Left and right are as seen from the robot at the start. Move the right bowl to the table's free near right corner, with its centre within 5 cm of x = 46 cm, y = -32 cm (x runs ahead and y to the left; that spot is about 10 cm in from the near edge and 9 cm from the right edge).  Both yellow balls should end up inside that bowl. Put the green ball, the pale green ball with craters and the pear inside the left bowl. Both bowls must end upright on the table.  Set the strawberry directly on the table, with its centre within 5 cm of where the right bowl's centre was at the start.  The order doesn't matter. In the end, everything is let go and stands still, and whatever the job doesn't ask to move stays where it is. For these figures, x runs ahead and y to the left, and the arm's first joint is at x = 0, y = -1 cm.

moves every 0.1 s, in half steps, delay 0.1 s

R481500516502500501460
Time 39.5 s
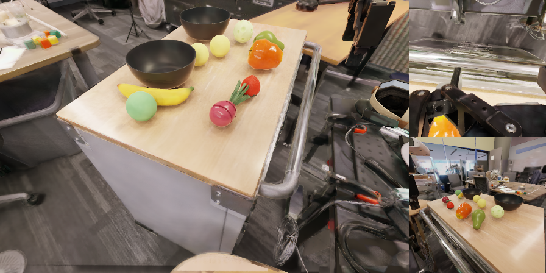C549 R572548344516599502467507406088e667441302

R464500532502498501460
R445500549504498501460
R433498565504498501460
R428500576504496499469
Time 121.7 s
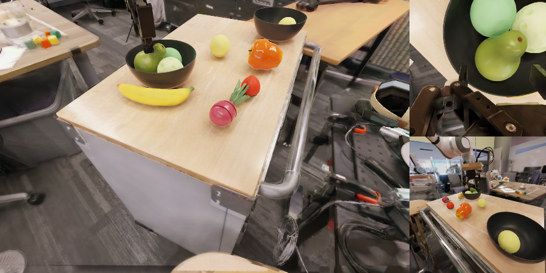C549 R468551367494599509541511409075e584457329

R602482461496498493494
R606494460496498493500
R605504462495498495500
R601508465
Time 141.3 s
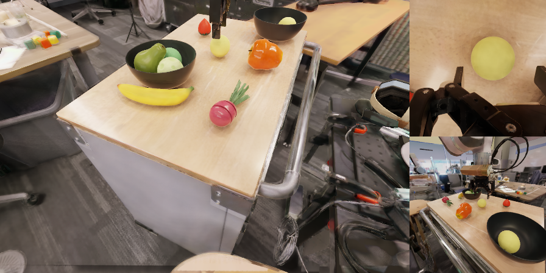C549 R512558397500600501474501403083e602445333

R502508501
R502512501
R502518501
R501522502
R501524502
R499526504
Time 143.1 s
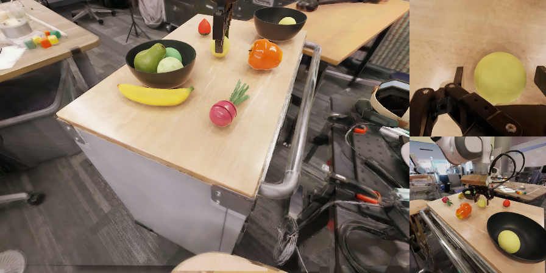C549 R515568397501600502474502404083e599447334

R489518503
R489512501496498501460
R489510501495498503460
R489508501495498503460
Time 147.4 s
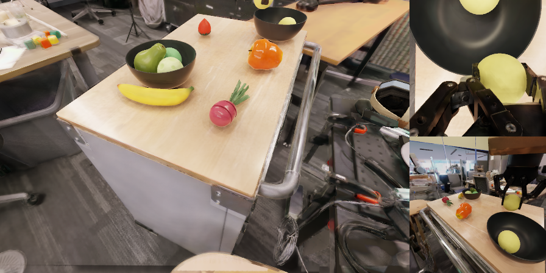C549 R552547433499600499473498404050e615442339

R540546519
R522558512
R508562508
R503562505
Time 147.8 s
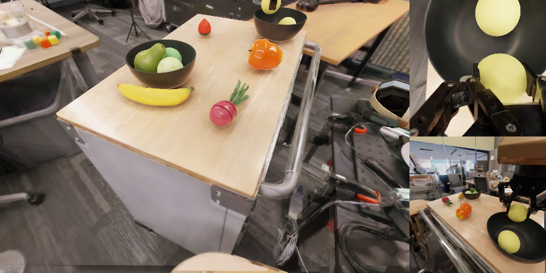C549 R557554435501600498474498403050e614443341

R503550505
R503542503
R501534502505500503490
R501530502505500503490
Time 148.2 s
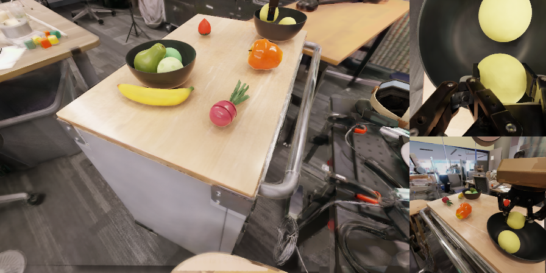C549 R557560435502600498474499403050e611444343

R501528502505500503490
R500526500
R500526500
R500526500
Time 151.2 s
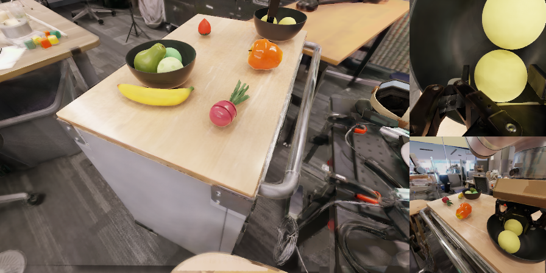C549 R558566436500600501474500403071e610445344

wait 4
R500476500
R500450500
R501414496
R505388495
R514372487499500496518
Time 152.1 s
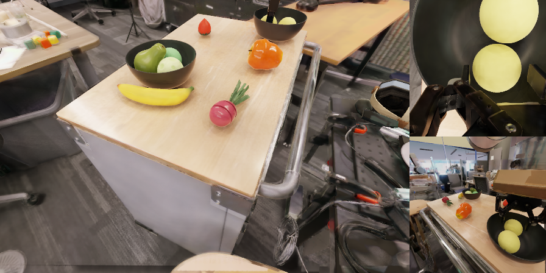C549 R557560435498600500475500403070e613443342

R522368481500502494518
R529380477502504492515
R530392473502506492507
R524430482502506492500
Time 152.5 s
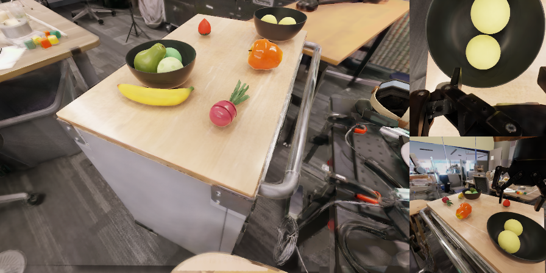C549 R558542432497600499477499403088e621439337

R516462488502506492500
R509488496503506490500
R508502500503506490500
R506506500501506490500
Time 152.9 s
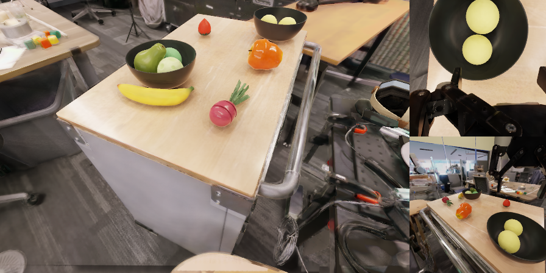C549 R560535430496600499476498403088e626437334

R508504502503506490500
R505504503502504492500
R503502505502502494500
R503502505
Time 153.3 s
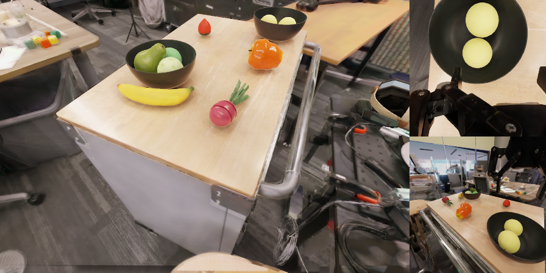C549 R561535430499600500475500403088e626437333

R503502505
R500500506
R498500506
R497498503
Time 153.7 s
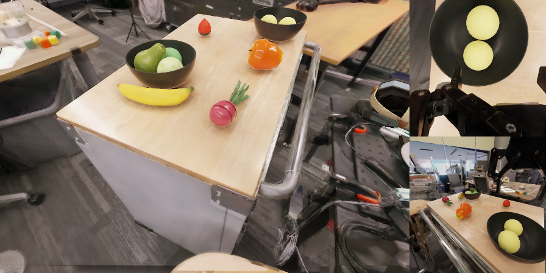C549 R561536430500600500474500403088e626438334

R497498503
R497498503
hold
hold
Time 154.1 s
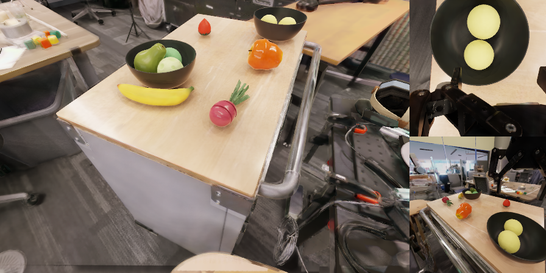C549 R561535430500600500474501403088e625438334

hold
hold
hold
hold
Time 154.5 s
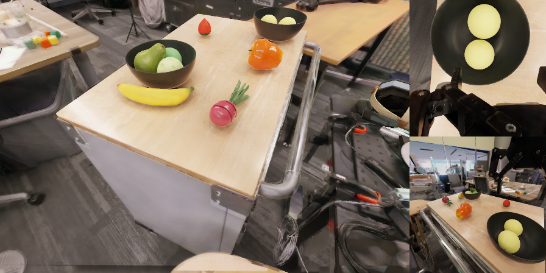C549 R561535431501600500474501403088e625438334

hold
hold
hold
hold
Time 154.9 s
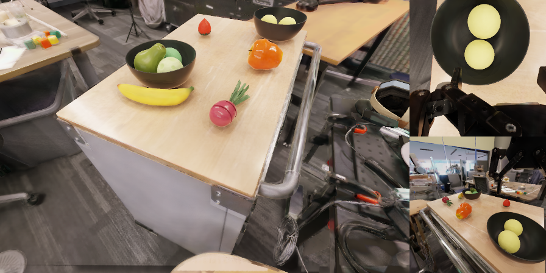C549 R561535431501600500474501403088e625438334

hold
hold
hold
hold
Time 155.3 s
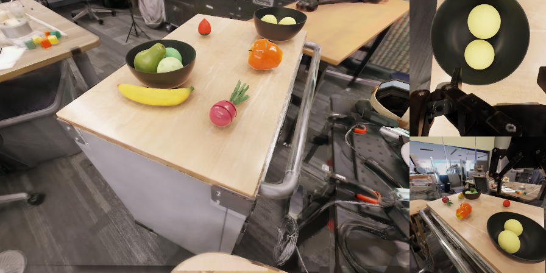C549 R561535431501600500474501403088e625438334

hold
hold
hold
hold
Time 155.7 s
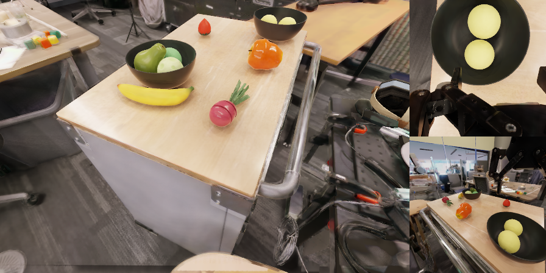C549 R561535431501600500474501403088e625438334

done
